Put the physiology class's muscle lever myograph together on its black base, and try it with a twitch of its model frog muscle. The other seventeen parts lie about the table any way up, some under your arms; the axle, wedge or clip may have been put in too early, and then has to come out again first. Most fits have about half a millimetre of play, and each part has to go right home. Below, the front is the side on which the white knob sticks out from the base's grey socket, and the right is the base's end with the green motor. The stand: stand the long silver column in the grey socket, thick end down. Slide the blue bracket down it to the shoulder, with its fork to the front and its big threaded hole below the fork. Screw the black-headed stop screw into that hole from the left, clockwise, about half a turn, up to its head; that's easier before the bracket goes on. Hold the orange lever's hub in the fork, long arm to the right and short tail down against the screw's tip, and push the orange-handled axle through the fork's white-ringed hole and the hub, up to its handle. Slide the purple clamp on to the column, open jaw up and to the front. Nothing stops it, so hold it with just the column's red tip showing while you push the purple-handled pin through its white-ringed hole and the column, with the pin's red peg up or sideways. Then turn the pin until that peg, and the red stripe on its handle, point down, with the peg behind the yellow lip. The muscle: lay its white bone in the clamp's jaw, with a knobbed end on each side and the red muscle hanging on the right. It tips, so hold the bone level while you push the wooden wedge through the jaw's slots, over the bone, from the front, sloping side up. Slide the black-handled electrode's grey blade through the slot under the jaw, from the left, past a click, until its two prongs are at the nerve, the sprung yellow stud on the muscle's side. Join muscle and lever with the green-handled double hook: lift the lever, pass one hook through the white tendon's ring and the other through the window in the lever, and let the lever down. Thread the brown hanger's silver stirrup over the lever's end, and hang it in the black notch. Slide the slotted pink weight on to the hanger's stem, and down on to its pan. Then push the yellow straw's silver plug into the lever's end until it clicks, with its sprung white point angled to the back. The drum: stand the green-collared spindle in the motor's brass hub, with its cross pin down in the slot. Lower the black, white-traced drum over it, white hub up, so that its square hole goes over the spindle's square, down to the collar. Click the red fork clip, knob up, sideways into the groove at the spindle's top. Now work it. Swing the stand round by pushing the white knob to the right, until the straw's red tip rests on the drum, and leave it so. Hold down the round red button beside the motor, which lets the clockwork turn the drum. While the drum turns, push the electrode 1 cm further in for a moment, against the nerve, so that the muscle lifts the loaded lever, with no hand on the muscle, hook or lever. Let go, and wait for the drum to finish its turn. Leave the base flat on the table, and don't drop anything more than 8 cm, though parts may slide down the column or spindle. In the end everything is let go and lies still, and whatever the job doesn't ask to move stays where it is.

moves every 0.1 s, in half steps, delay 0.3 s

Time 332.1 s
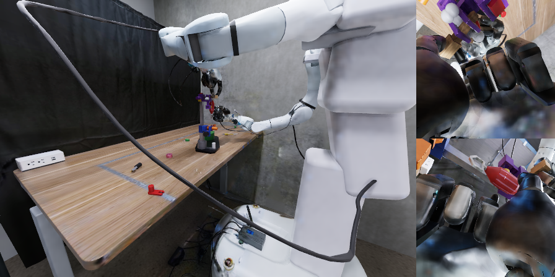C515 R508513470462473411592499461043e639520481 L507498451501600508537492593012e503467354

R498494515
R497492511
R497490511
R497490511
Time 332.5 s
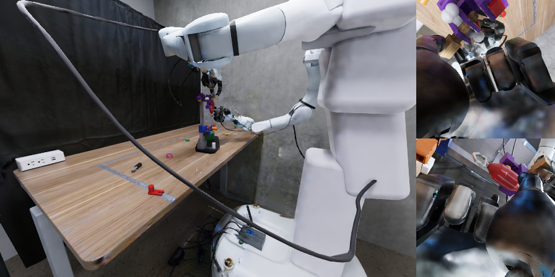C515 R509514472462473411592499461043e639520482 L507498451501600508537492593012e503467354

R496492509
R499494505
R499496503
hold
hold
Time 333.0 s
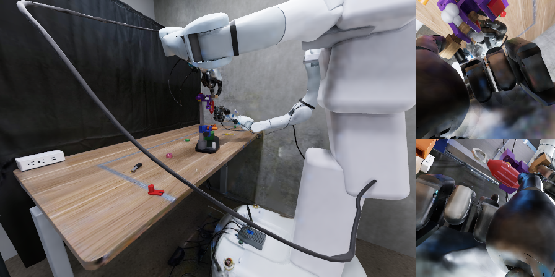C515 R508513473461473412592500460043e639520482 L507498451501600508537492593012e503467354

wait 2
L498500501
L497500502
L495500503
L494500501
L494500501
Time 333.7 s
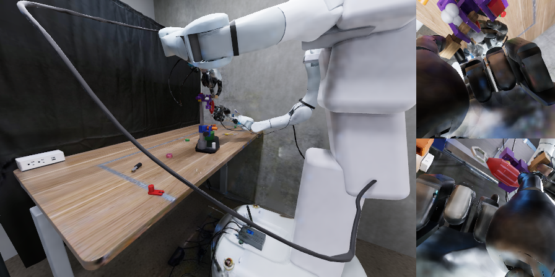C515 R508512474461473412592500460043e639520482 L507498451501600508537492593012e503467354

L495500503
hold
hold
hold
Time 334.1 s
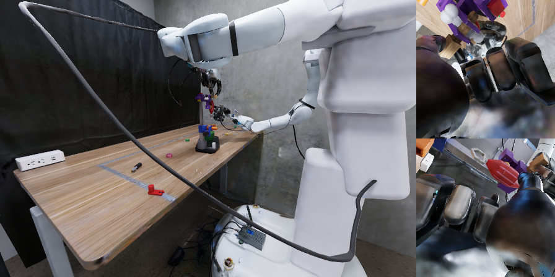C515 R508512474461473412592500460043e639520482 L507498451502600509537492593012e503467354

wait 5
L497500499498500501523
L499500498500500500523
L499500498500498500516
hold
L502478496
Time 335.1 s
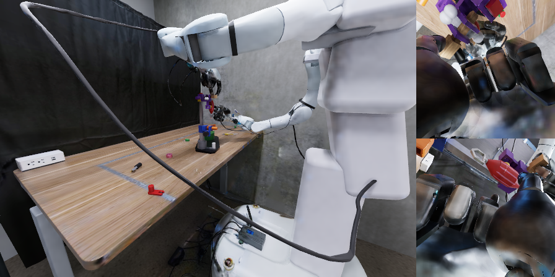C515 R508512474461473412592500460043e639520482 L506498451501600508537492593027e503466355

L502456496
L499442498
L498446497
L498468497
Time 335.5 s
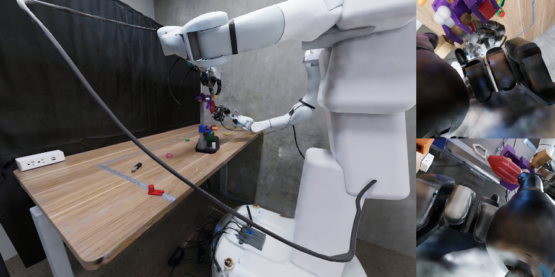C515 R508512474461473412592500460043e639520482 L506494451502600509536491593029e502464354

L501492497
L503502498
hold
hold
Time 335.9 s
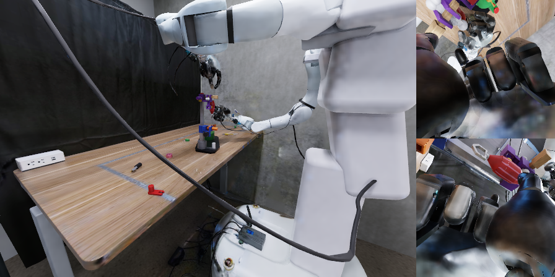C515 R508512474461473412592500460043e639520482 L506487451501600509536492593029e501459354

hold
R483512510510502497500 L473500490499494505500
R465522519520504495500 L444498480497488511500
R454526525525504495500 L426494477498482515500
R469514519517502497500 L450492486500488512500
R470514516517502497500 L452494487499488510500
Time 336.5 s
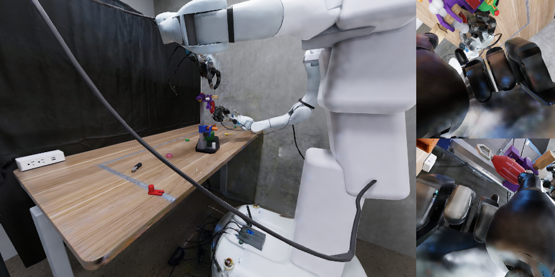C515 R505515475460479411591501459043e637519483 L501487449498600507533494594029e501459352

R463520515522504494500 L438498482498486513500
R455520518525504495500 L425498475498482515500e503480477
R469512511517502497500 L451496485499488510500e501480483
R471512510516500495500 L454498486498488508508
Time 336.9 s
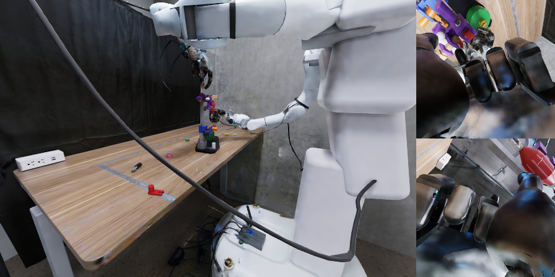C515 R498519479457493410590503457043e632518488 L490487445488599505524498597029e501456350

R465518512520500495500 L441504484497484511508
R456516517525502495500 L428504478497480514500
R469510511517502497500 L454500486499488510500
R473510509517500497500 L455502487498488508500
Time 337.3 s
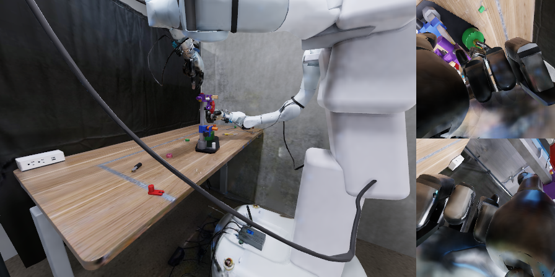C515 R491522481456506410590506456043e627516491 L478488442480598501514502599035e502454347

R466518509522500494500 L441508484497484511500
R459514513525500495500 L429510479497480514500
R473506509516500495500 L457504486498488508500e503492489
R475510508516500495500 L457506486498488508500e503490489
